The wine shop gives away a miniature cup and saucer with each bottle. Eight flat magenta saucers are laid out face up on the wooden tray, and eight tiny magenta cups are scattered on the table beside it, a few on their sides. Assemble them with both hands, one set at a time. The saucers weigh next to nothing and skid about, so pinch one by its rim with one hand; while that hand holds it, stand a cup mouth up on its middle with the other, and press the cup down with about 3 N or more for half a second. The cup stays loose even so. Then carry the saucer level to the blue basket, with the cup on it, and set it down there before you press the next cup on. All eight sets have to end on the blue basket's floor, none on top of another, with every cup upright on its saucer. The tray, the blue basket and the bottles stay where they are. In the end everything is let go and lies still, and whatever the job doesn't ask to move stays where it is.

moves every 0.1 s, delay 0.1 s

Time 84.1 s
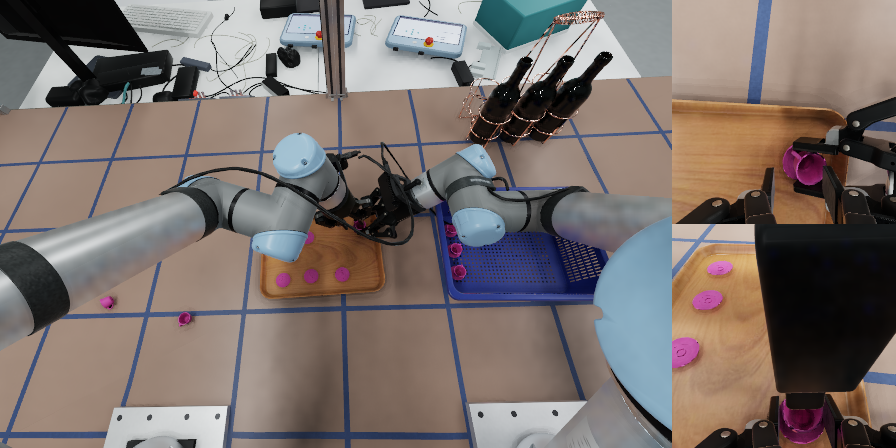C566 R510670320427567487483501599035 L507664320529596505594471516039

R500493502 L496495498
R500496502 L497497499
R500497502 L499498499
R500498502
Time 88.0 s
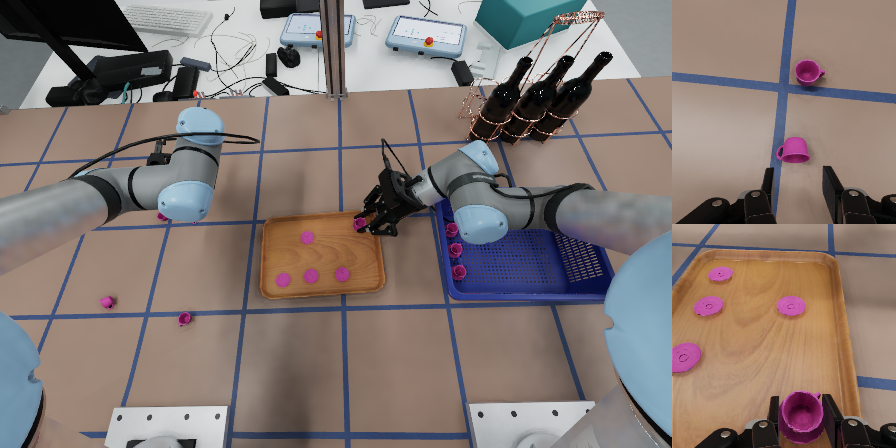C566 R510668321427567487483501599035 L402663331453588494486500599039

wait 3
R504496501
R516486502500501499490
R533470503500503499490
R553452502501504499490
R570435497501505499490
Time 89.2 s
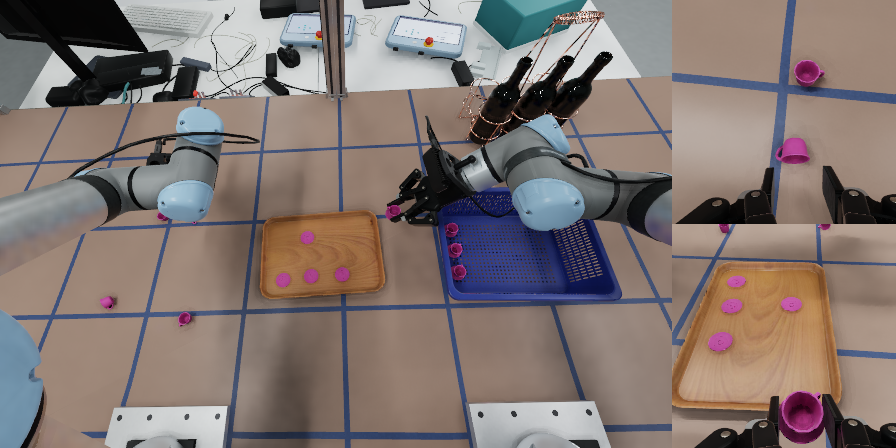C566 R532648319427568491488501599035 L402663332453588494486500599039

R568424456500505501490
R554436458500504501490
R538452465500503501490
R524469476
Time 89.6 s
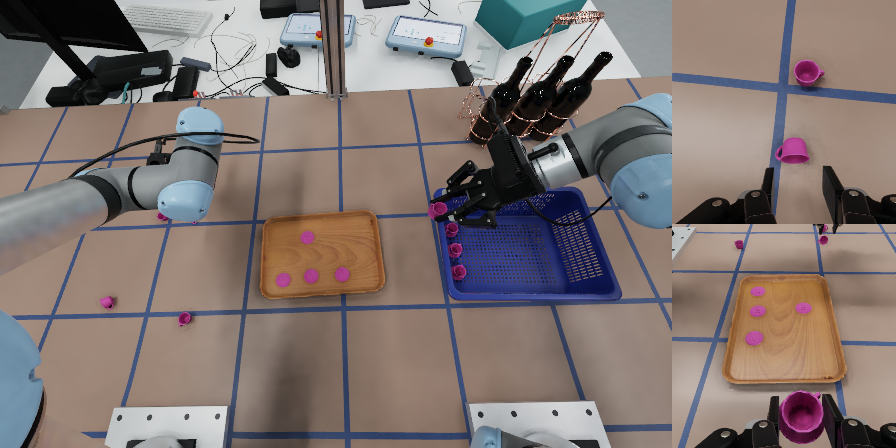C566 R548631311427568494492501600035 L402663332453588494486500599039

R513482485
R506491492
R503495496
R501498498
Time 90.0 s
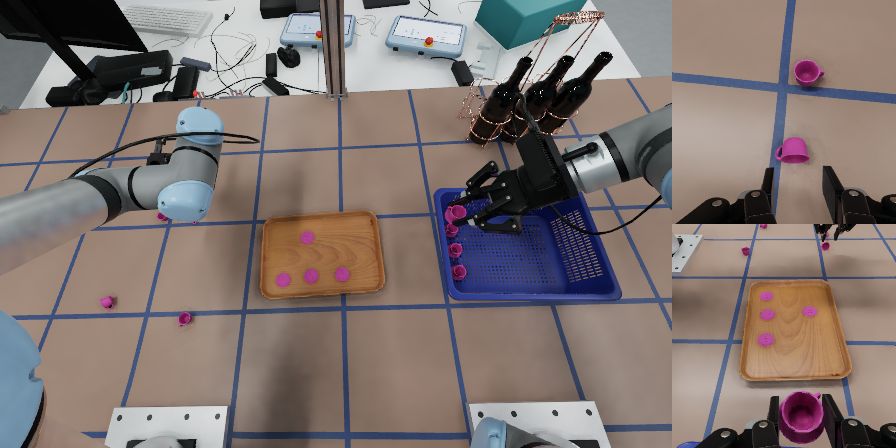C566 R553624306426568495494501600035 L402663332453588494486500599039

hold
hold
hold
R510516502
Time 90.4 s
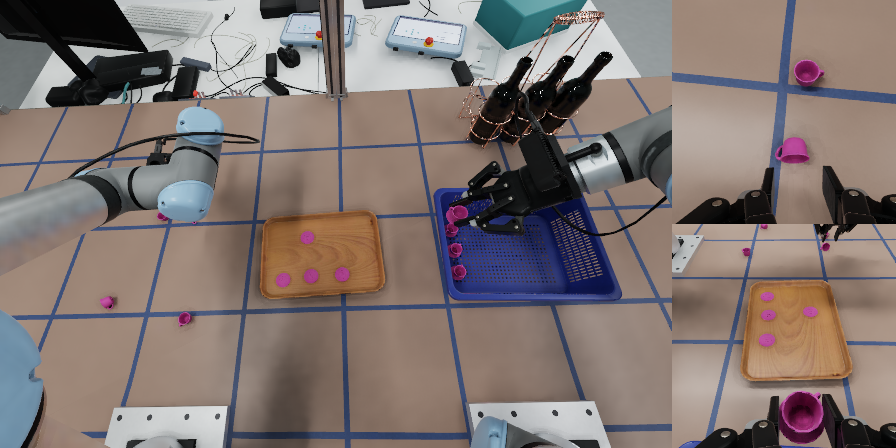C566 R554623305426568495494501600035 L402663332453588494486500599039

R533553502500502500490
R560599496500504500490
R556592495500504500490
R567616482500505500490
R549587483500504500490
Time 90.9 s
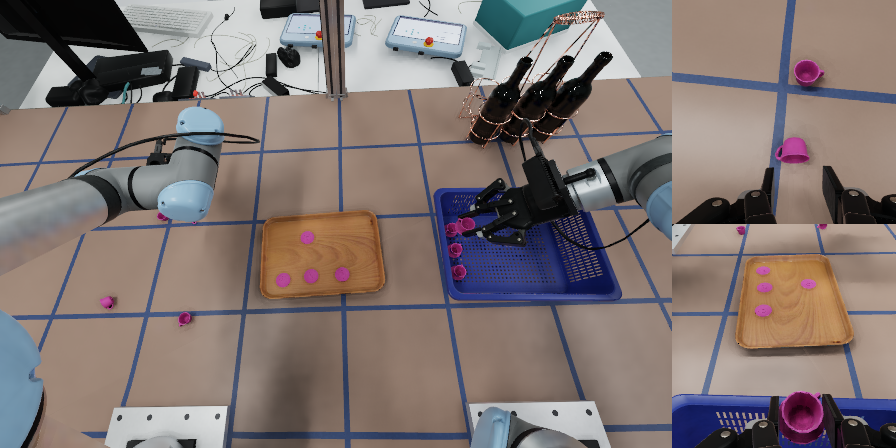C566 R564640305426568497496500600035 L402663332453588494486500599039

R549594472500504500490
R539580471500503500490
R528559476
R518539483
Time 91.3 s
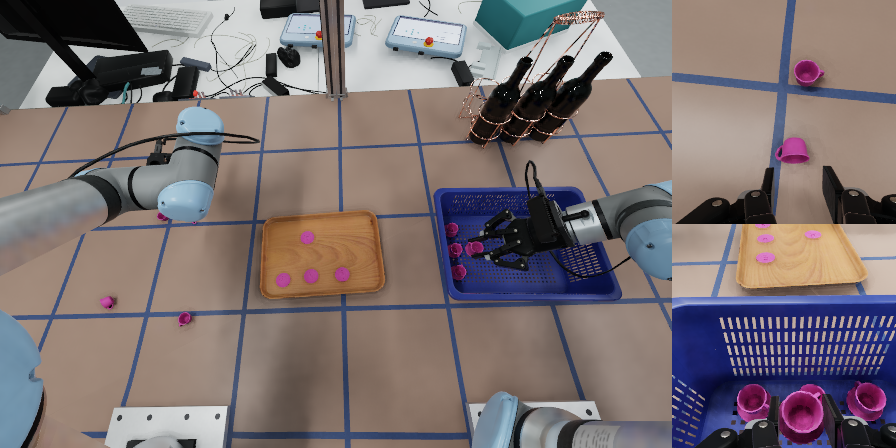C566 R577662300426568500500500600035 L402663332453588494486500599039

R509521491
R504511496
R502505498
R501503499
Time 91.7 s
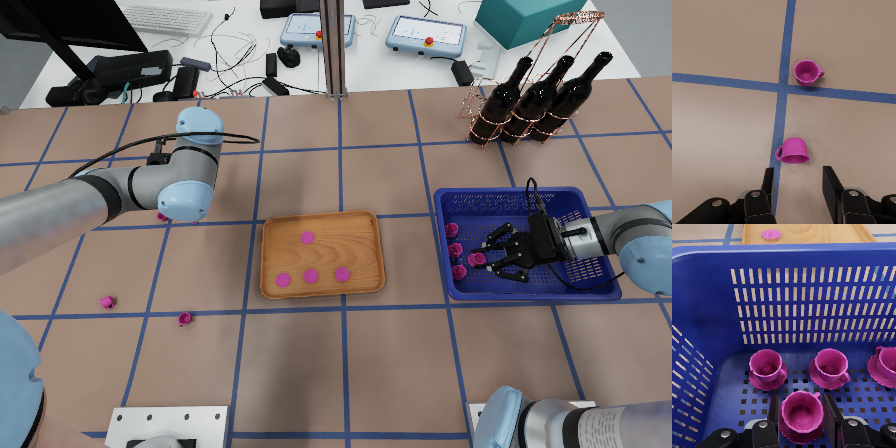C566 R580669297426568500500500600035 L402663332453588494486500599039

hold
hold
hold
hold
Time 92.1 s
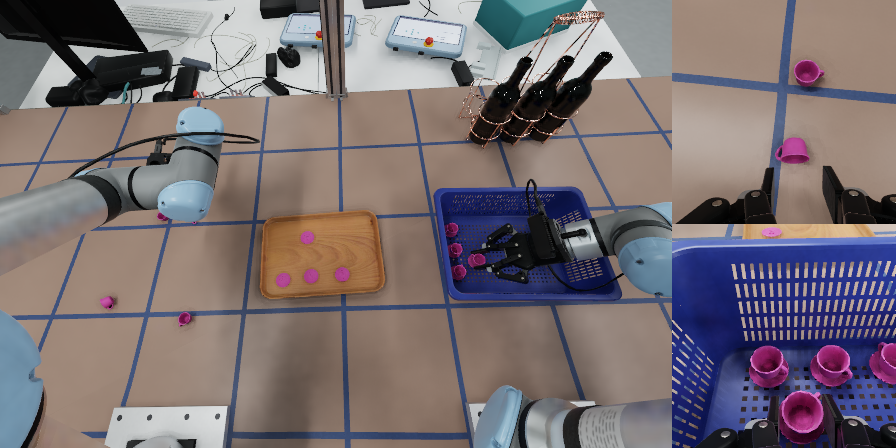C566 R580670296426568500501500600035 L402663332453588494486500599039

hold
R500501501 L498505499500500500507
R499502501 L495510499500500500507
R499504501 L492515499500500500507
R499505501 L490518499500501500507
R500504501 L489520499
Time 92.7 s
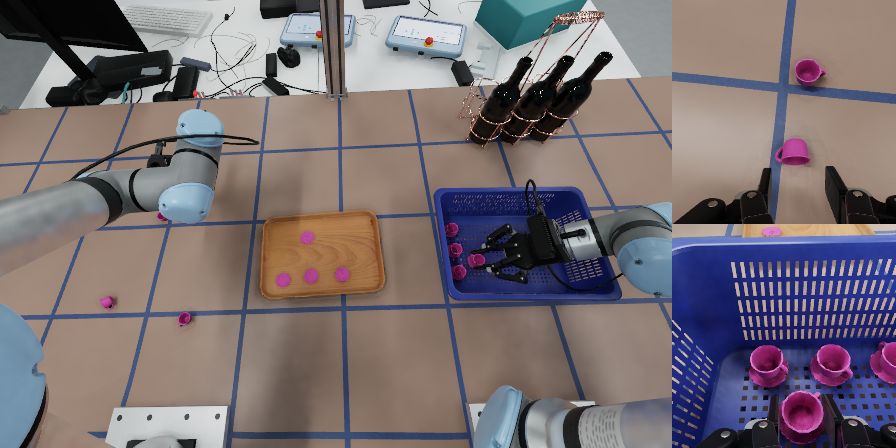C566 R580671296426568500500500600035 L401665331453588494486500599044

R500503500 L489521498
R500502500 L488522498
L490518499
L493513499
